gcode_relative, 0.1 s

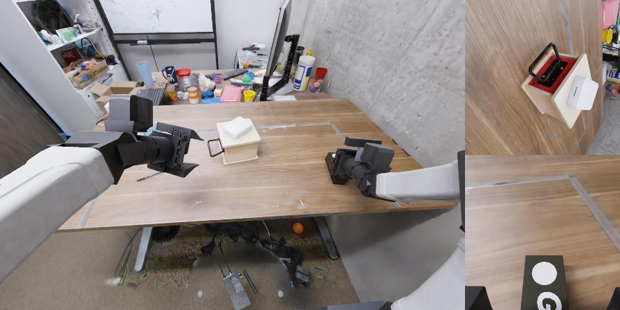R 460 -391 21, 86 -19 -47, -22 -98 0, 34. L 406 115 207, 68 -30 -67, 61 -27 74, 69. Camera 71 42 542, 69 -5 -73, -8 -100 -1

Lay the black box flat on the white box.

T1 G91 G1 X0.5 Y1.9 Z10.1 A0.0 B0.0 C0.4 S28.9
T2 G91 G1 X0.0 Y0.0 Z0.0 A0.0 B0.0 C0.0 S70.0
